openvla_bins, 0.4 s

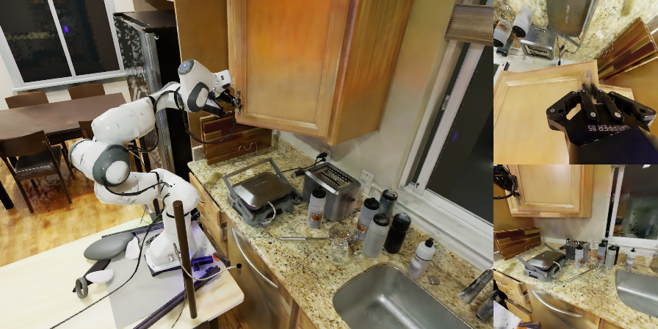R -41 -262 1309, 50 24 83, -76 -35 56, 15. Camera 1085, 0 -84 -54

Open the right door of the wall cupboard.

119 152 90 128 114 119 0
